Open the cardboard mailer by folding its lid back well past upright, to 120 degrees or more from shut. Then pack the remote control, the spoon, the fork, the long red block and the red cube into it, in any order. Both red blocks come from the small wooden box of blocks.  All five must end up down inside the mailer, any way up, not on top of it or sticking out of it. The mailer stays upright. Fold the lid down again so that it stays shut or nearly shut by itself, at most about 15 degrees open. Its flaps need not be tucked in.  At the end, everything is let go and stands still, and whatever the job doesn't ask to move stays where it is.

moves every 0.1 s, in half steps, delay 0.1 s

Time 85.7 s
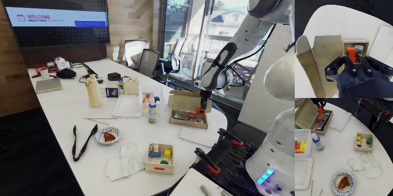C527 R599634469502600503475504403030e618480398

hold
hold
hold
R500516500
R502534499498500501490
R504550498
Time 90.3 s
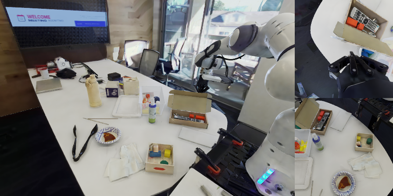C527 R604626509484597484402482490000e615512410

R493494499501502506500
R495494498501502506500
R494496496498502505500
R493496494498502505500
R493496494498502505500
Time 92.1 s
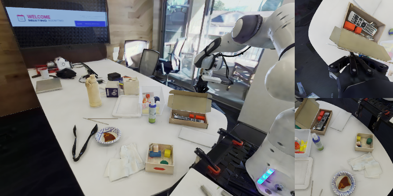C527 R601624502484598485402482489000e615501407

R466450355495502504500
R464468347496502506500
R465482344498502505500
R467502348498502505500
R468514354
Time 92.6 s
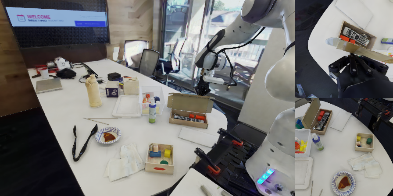C527 R596620483484598485402482489000e614483400

R471528366498502505500
R472538378
R476542401
R478544420
R480542439
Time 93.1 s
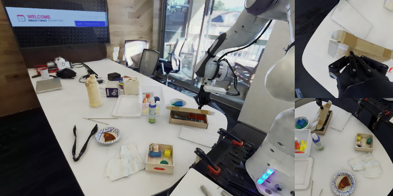C527 R592629464484597484402482489000e613478397

R480544452498502505500
R480538467499502507500
R480530476499500507500
R482522484501500506500
R483516486501500506500
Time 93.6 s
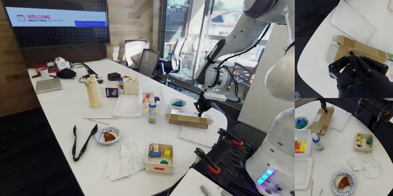C527 R592637457484597484402482489000e613480398

R482508489
R482504491
R482500491
R482498491
R482498491
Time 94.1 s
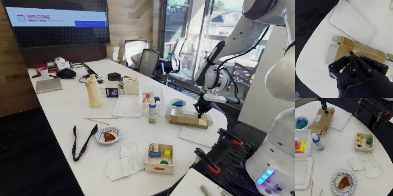C527 R592639457484597484402482489000e613481399

R482498491
R485498491
R488498492
R493498494
R497498495
R497498495
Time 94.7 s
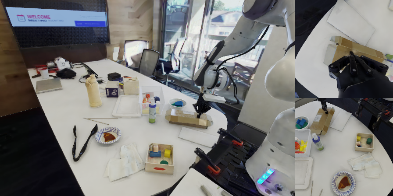C527 R590639456483597484402481489000e613481399

R498498496
R498498496
hold
R498498496
hold
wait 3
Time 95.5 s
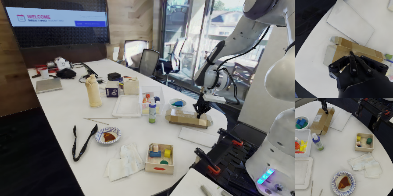C527 R590639456482597484403480489000e614481399

hold
R499472498
R501446497
R509412485499500498540
R516386468497500499540
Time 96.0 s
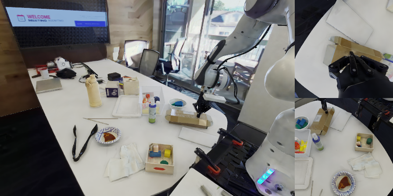C527 R590636456481597485403480489001e615479397

R525362444496500500540
R531348428495500498540
R532354426495500498540
R530368427495498498540
R520408442495498498540
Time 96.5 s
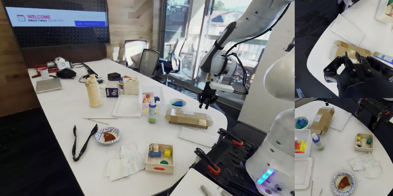C527 R593615451481597486403479490042e615464384

R511444457495498498540
R503472472496500500532
R501488482496500500523
R499492489496500500514
R501490493496500500505
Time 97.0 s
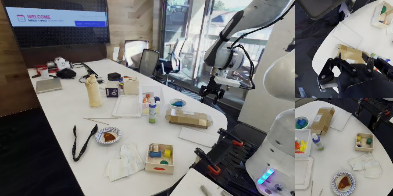C527 R595607445482597486403480490085e615457375

R500490496
R500490496
R500490496
R500490496
R500490496
R501490497
R502490499
R501492502
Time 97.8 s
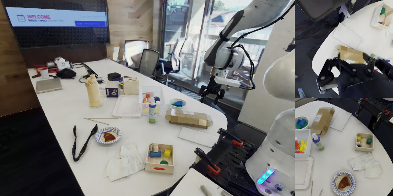C527 R595607444482597484403480490087e614457375

R501494502
R501496502
R501496502
R501496502
R502498504
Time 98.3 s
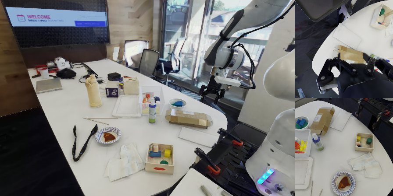C527 R595606444482597484403480489087e614456375

R502498504
hold
hold
hold
hold
